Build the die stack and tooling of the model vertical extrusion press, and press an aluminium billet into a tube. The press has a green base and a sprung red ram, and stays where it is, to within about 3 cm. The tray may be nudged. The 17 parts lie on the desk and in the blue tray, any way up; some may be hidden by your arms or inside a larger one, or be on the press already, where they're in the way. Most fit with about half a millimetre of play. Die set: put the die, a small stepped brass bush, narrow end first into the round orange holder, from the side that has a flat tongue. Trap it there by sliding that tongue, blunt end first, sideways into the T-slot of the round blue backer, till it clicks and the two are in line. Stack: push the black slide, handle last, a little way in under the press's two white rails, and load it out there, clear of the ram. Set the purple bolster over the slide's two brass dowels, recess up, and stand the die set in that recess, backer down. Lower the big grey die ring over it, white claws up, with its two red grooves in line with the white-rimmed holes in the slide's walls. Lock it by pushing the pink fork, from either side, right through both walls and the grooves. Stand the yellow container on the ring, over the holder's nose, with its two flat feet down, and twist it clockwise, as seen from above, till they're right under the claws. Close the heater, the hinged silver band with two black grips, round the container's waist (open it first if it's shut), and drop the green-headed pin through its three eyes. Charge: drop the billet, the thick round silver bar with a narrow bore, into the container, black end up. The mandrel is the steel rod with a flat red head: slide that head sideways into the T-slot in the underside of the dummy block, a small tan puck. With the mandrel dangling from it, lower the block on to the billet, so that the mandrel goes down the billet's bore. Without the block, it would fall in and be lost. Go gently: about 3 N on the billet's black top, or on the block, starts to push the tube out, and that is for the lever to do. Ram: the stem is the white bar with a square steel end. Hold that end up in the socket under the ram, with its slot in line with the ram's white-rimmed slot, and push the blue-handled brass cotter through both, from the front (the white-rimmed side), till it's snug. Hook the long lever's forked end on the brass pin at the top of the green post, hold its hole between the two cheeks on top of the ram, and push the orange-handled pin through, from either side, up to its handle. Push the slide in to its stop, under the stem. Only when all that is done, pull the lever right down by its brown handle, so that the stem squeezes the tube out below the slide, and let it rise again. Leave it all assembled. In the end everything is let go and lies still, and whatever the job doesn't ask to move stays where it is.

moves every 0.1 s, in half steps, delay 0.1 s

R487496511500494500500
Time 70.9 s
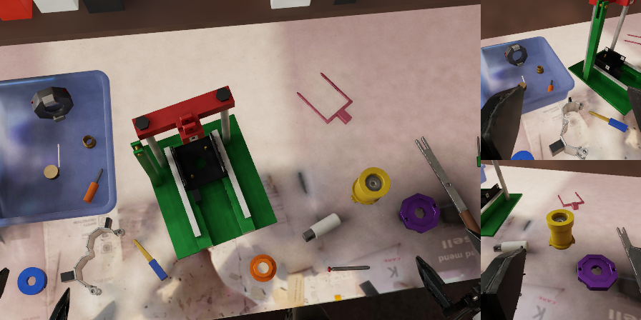C574 R579693273452526584587504549080e571701209 L442674264532522592594499467080e445694203

R476494524500486498500
R454490543500476496460
R442488554500470494460e541486535
R423486564500460494464e550482554
R404484571500452494483
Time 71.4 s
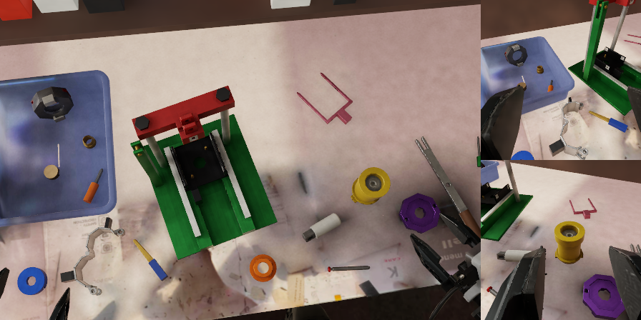C574 R571691283439528574577500563038e576699217 L442674264532522592594499467080e445694203

R384488569498446494494
R373496560495442492500
R366506545491438485500
R365512537489438481500
R366518525488438477500
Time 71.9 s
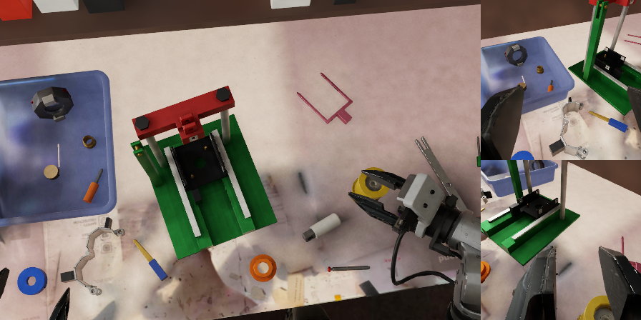C574 R543687297415533540541495591032e581693240 L442674264532522592594499467080e445694203

R366522519488440475500
R373526512490440471500
R377528506490440469500
R382538499493440465500
R386544497497442462500
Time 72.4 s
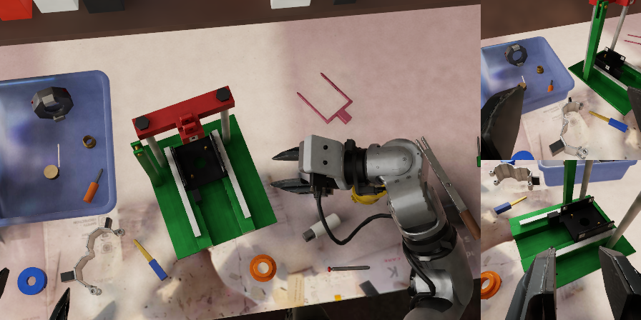C574 R514690301415552497495497600032e571684263 L442674264532522592594499467080e445694203

R398556492501448462500
R409562489505454464500e410458547
R433562489506470474500e434474527
R448556492507480485500
R462540493504490496500
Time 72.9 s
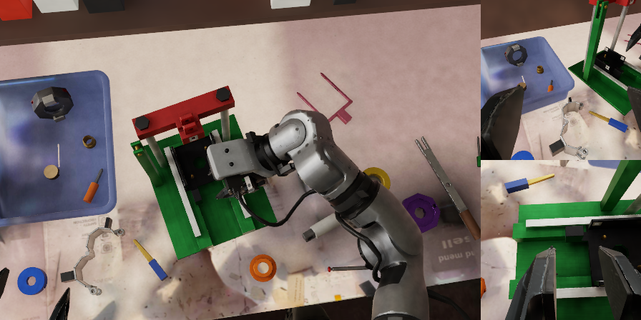C574 R495704298434570473465503593032e555678274 L442674264532522592594499467080e445694203

R472524500506494500500
R485504507506498502500
R492496505
R494486506
R492486505
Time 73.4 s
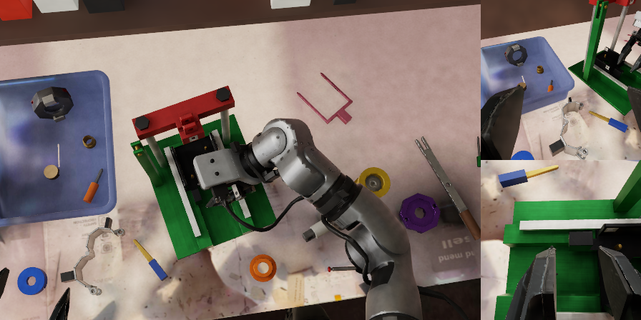C574 R493709297435571471463503593032e552679274 L442674264532522592594499467080e445694203

R492484505506500502500
R492484505506500502500
R492484503
R494484506
R494484506
R494486506
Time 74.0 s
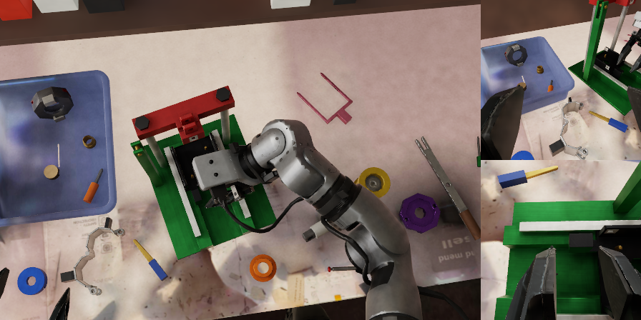C574 R492709297435571472463503593032e552679274 L442674264532522592594499467080e445694203

R494486506
R494484506
R494484506
R492490505
R488492505
R486496505
R486496503
R488494505
R488494503
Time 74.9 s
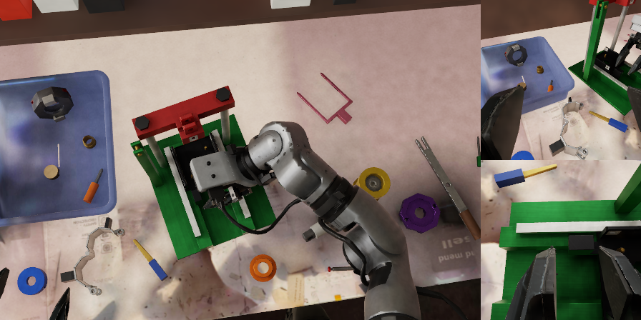C574 R491711297435571472463503593032e551680273 L442674264532522592594499467080e445694203

R488494505
R486494503
R486496505
R488492505e498486506
R490492505e498486506
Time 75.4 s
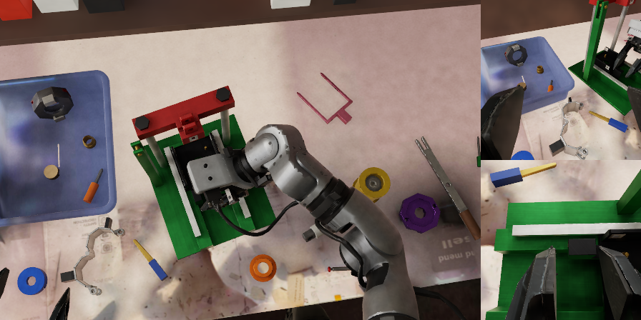C574 R490713297436572473463502593032e550681273 L442674264532522592594499467080e445694203

R488490503
R484488503504498504500
R484488503504498504500
R486486503504498504500
R488486503504498504500
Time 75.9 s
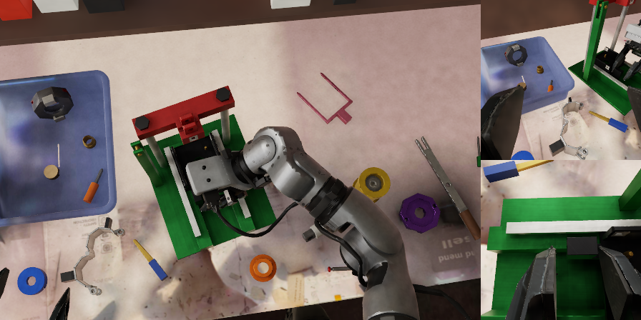C574 R490714297436572473463502593032e550680273 L442674264532522592594499467080e445694203

R488486503
R490486503
R490486503
R492486503
R492486505
R492486503
R492486503
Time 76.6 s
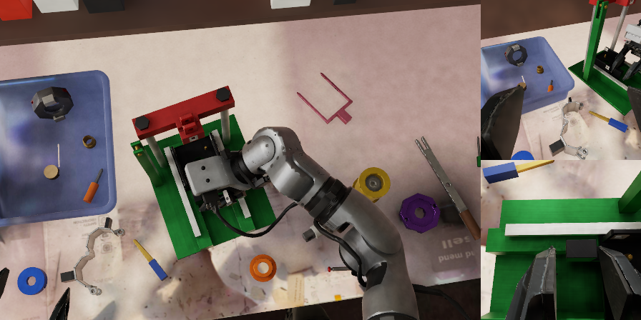C574 R489714297435571473463502593032e550680273 L442674264532522592594499467080e445694203

R492486503
R492486503
R492486503
R492486503
R494488504
R496490502
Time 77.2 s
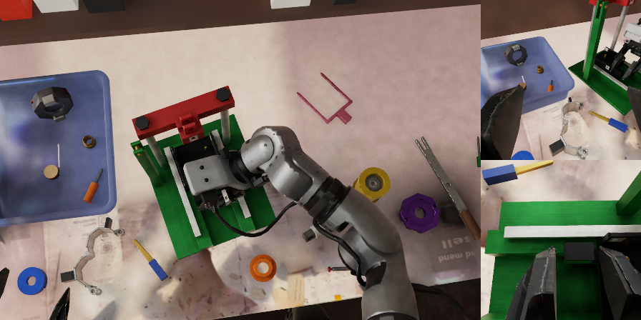C574 R489714297435572473463501593032e549680274 L442674264532522592594499467080e445694203

R496492502
R496492502
R496492502
R496492502
R496492502
R496492502
R496492502
R498494502
R498496502
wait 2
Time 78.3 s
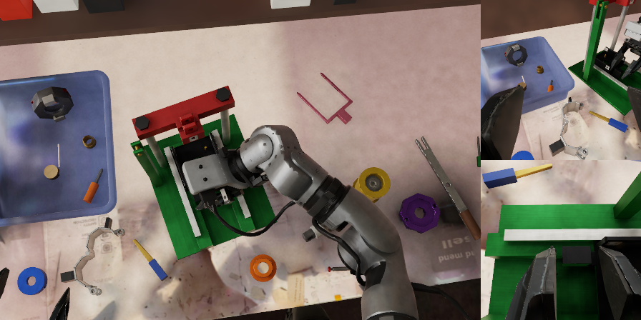C574 R488713297435571473463501593032e549680274 L442674264532522592594499467080e445694203

R500498500502500500495
R500498500502500500495
R500498500500500500495
R502502502500500498495
R504502502500500498495
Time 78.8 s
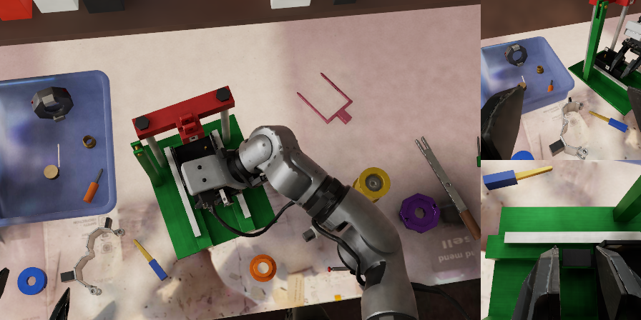C574 R488713297435571474463500593025e549680274 L442674264532522592594499467080e445694203

R502502500500500500495
R502502500500500500495
R502500500500500500495
R502502502500500500495
R502502502502500500495
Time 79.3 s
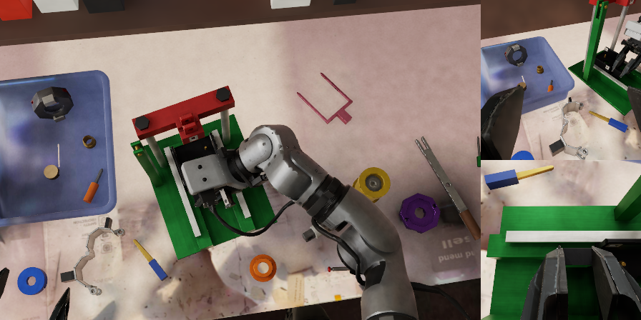C574 R488712297435571473462501592020e549680274 L442674264532522592594499467080e445694203

R502502502502502500495
R502502502502502500495
R502502502502502500509
hold
hold
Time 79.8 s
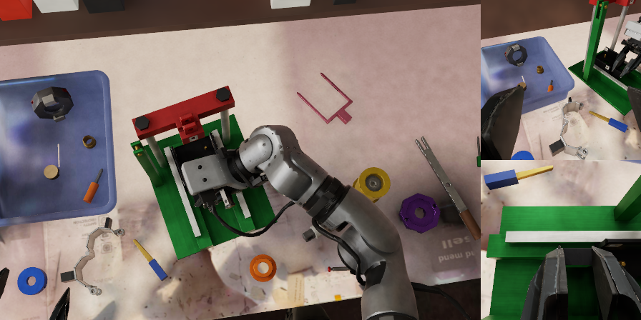C574 R488712297435571473462500593020e549680274 L442674264532522592594499467080e445694203

hold
hold
hold
R502502500
R502502498
R504500494
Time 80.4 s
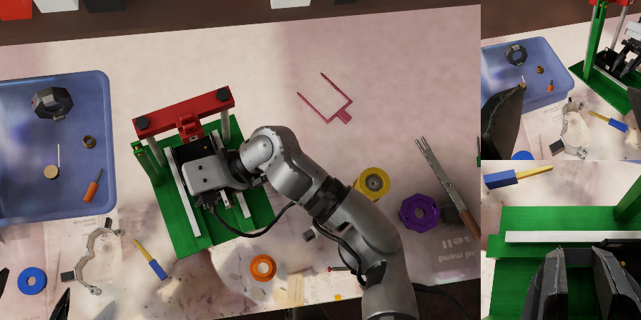C574 R488712297435571474462499593020e550680274 L442674264532522592594499467080e445694203

R505502490
R505502488
R505502486
R505502488
R505502488
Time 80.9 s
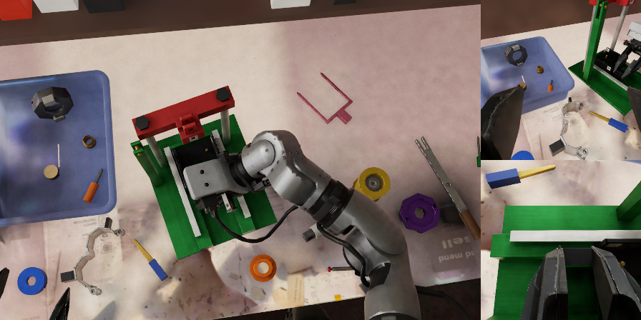C574 R489712295435571475463498593020e552681273 L442674264532522592594499467080e445694203

R505502488
R505502486
R505502486
R505502486
R505502484
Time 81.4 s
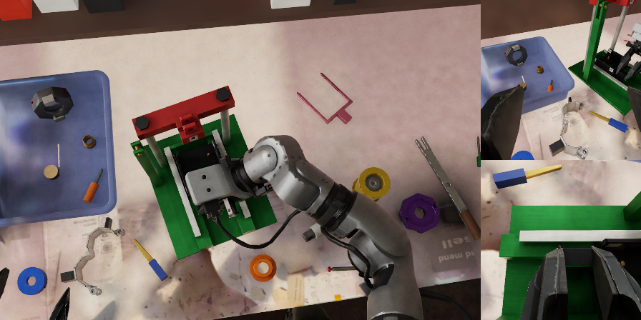C574 R489712293434571475463498593020e553681273 L442674264532522592594499467080e445694203

R505502488
R505502492
R502502496
R502502496
R502502496
R502502496
R502502496
R502502496
R502502496
R502502496
hold
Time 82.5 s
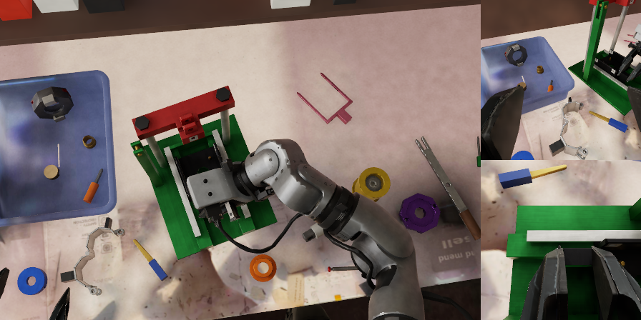C574 R490712292435571475463498593020e555682272 L442674264532522592594499467080e445694203

R505502486
R510502475
R510502475
R510502473
R510502471
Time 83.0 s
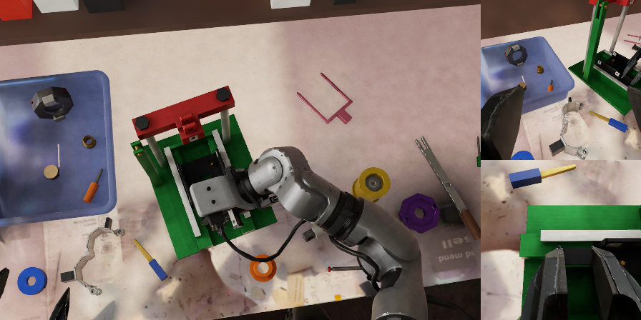C574 R491713289434571475463498593020e557683271 L442674264532522592594499467080e445694203

R508502475
R508502473
R510502473
R508500477
R508502477
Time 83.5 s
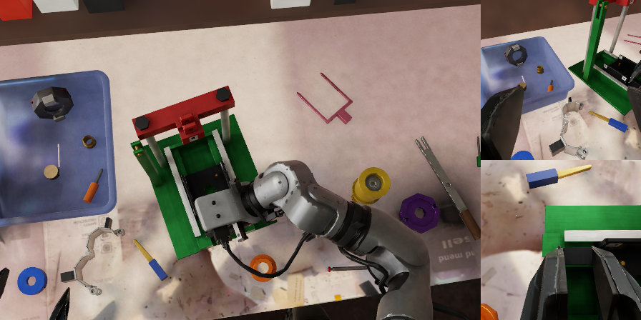C574 R493713284434571475463498593020e560685270 L442674264532522592594499467080e445694203

R508502477
R508502477
R508502479
R506502478
R506502478
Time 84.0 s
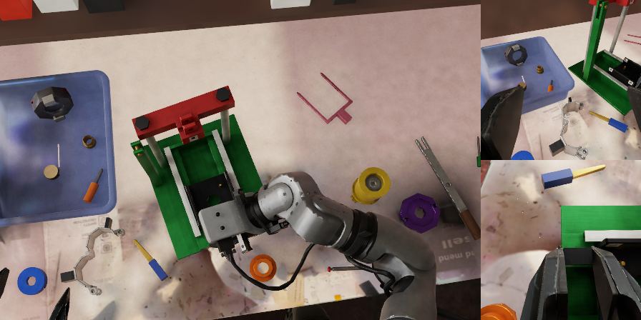C574 R495713280434571475463498593020e562686268 L442674264532522592594499467080e445694203

R505502484
R505502484
R505502484
R505502482
R505502484
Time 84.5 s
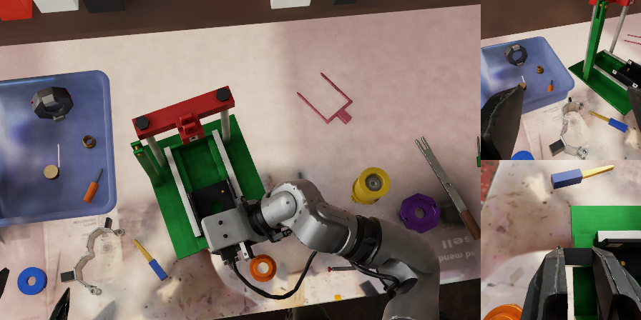C574 R495713277434571476463498593020e564686267 L442674264532522592594499467080e445694203

R503502488
R503502488
R503502486
R505502484
R505502484
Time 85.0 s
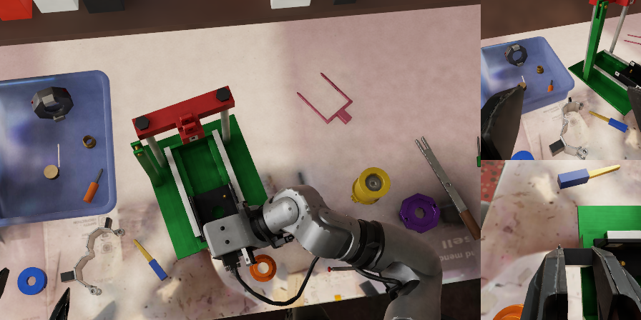C574 R496713275434571476464498593020e565687267 L442674264532522592594499467080e445694203

R503502486
R503502486
R505502486
R505502484
R505502484
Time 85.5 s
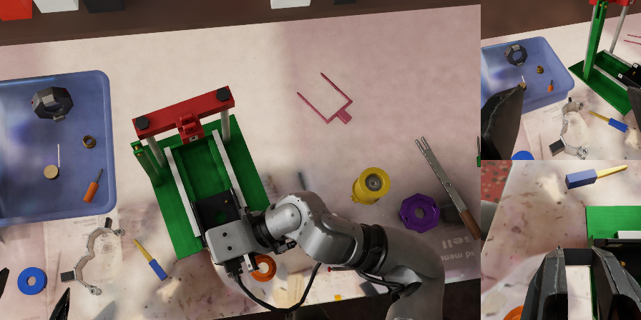C574 R497713273434571475463498593020e566687266 L442674264532522592594499467080e445694203

R503502488
R501502492
R500502496
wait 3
R500502496
hold
R500502498498498500514
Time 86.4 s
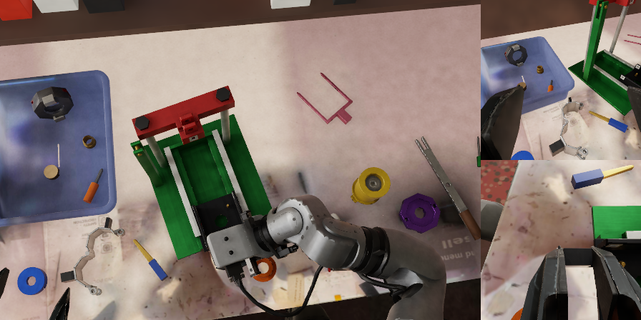C574 R497713272434571475463499593020e566688265 L442674264532522592594499467080e445694203

R500500498498498500510
R500500498498498500505
hold
hold
hold
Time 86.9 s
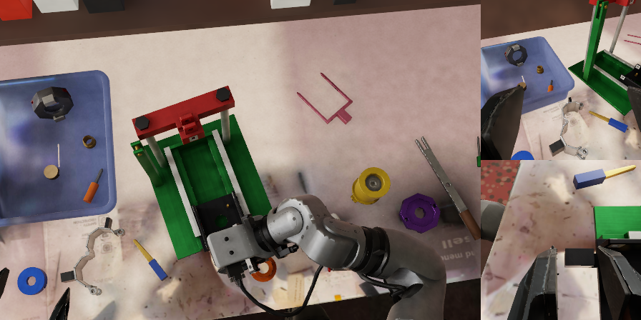C574 R497713272434571474463500593030e566688265 L442674264532522592594499467080e445694203

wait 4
R502496502
R504494502
R508486505
R511482507
R515474509
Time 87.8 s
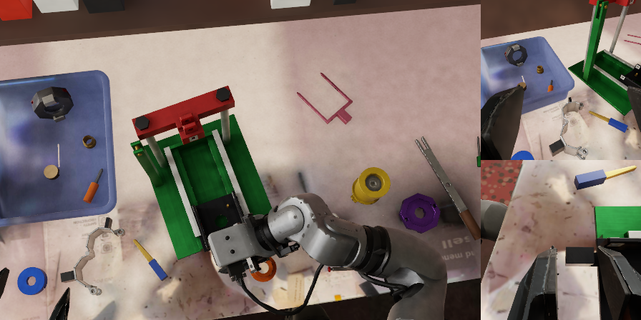C574 R498711272435571473462500593030e567686266 L442674264532522592594499467080e445694203

R519472510
R521462510
R521456508
R535446515498504498540
R551440520494508496540
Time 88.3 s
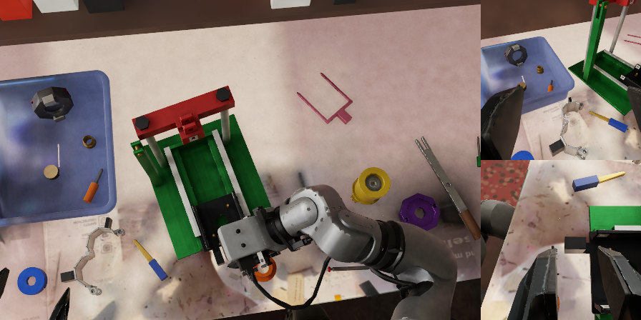C574 R503703274435571473462500592043e571681266 L442674264532522592594499467080e445694203

R576444532487516489536
R591450535483522487517
R613472543481530486507
R621488544483534489500
R631504541487536489500
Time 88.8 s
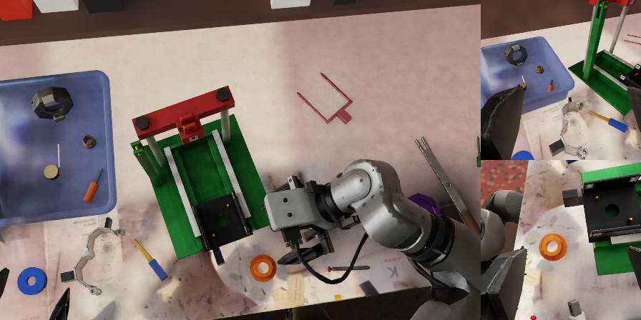C574 R524696281438575475479515597078e581672261 L442674264532522592594499467080e445694203

R635506541493536489500
R639508539501536490500e552452426
R641506537507536491500e542448429
R644508532513536489500
R640510527517534489500
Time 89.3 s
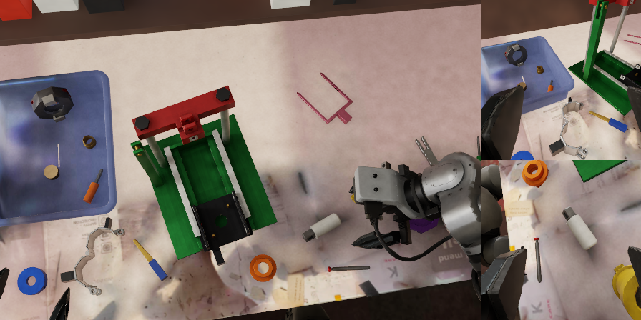C574 R555700286441580488507520598078e592664247 L442674264532522592594499467080e445694203

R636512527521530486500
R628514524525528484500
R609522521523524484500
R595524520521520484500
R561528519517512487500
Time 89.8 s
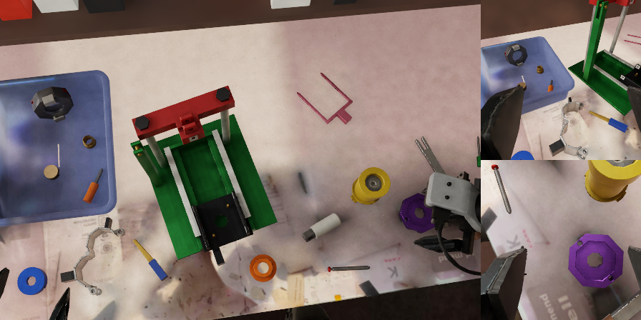C574 R580706288447585508527508596078e595661238 L442674264532522592594499467080e445694203

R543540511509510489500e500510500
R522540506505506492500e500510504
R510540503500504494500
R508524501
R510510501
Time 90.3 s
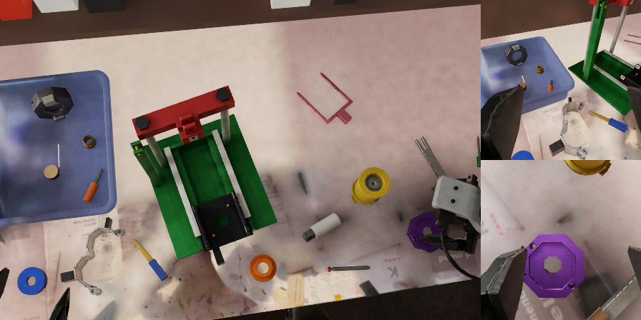C574 R583714289450586513530503595078e595664237 L442674264532522592594499467080e445694203

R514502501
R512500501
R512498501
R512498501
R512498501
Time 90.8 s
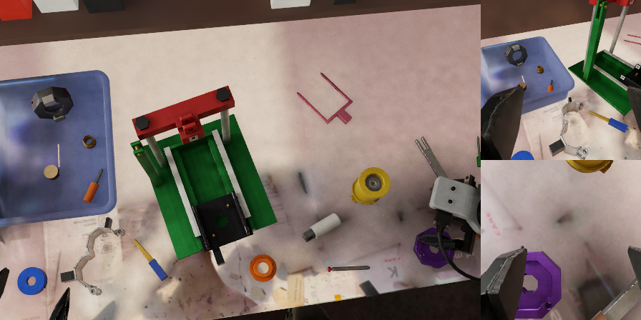C574 R583715290451586513530503595078e595665238 L442674264532522592594499467080e445694203

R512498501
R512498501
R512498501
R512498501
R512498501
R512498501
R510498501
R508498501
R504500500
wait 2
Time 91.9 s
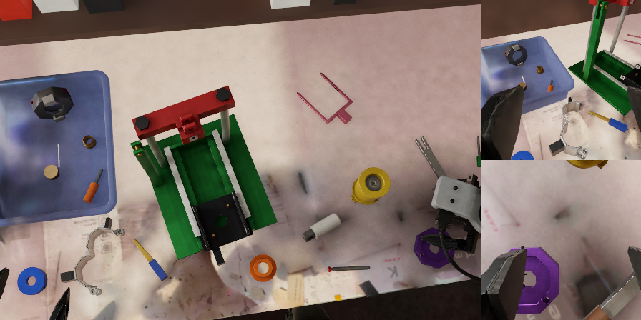C574 R584714290452587514532502595078e595663237 L442674264532522592594499467080e445694203

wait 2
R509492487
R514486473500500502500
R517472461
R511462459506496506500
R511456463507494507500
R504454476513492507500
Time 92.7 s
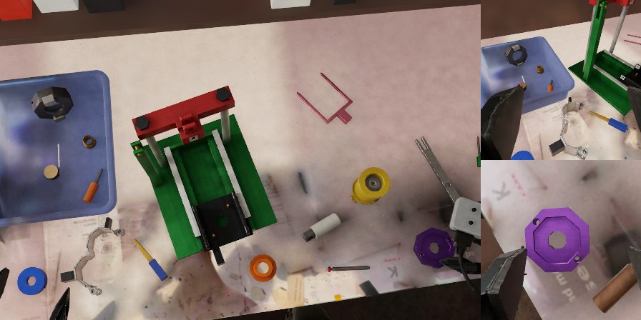C574 R591712277455589508532508594078e595656232 L442674264532522592594499467080e445694203

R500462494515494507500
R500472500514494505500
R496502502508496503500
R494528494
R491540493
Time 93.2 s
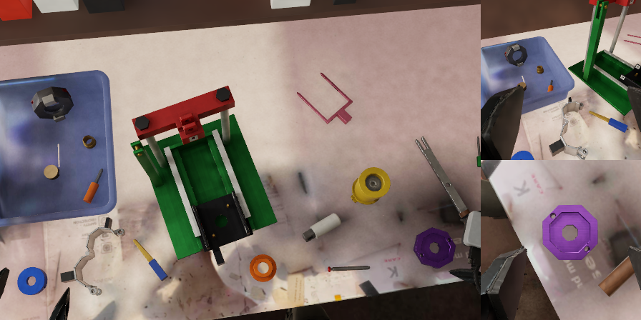C574 R591709276452587513529501596078e595654228 L442674264532522592594499467080e445694203

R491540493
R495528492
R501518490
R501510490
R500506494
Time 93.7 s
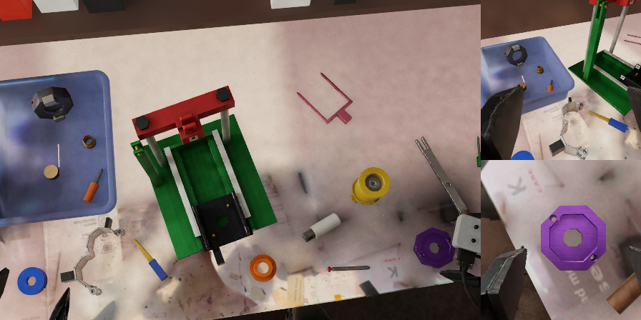C574 R590714276452587513529502596078e595655229 L442674264532522592594498467080e445694203

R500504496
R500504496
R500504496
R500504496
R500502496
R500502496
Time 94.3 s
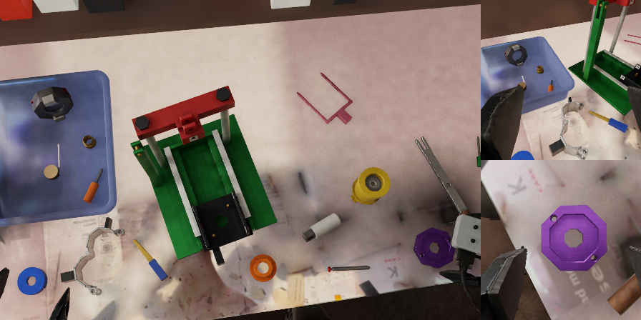C574 R590714276452587512529502596078e595655230 L442674264532522592594498467080e445694203

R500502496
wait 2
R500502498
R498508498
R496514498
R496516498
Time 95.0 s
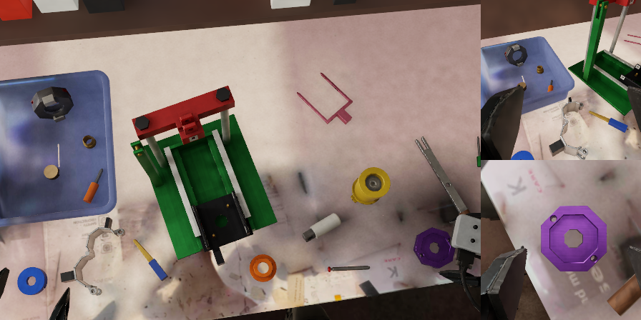C574 R589714276452587513529502596078e595656230 L442674264532522592594498467080e445694203

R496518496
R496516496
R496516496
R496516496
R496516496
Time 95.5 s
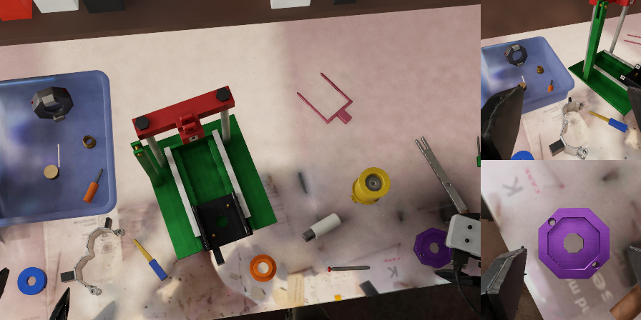C574 R588717276452587513529502596078e596657230 L442674264532522592594498467080e445694203

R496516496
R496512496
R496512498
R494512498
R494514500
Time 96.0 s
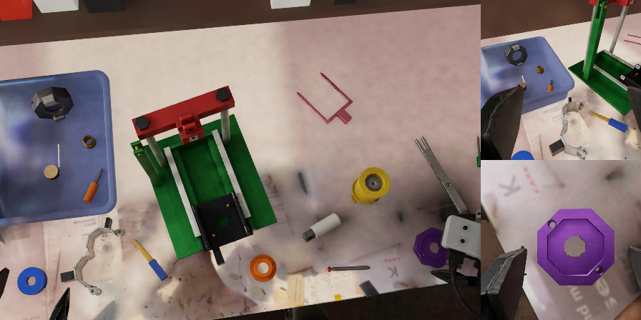C574 R588719277452587513529502596078e596659230 L442674264532522592594498467080e445694203

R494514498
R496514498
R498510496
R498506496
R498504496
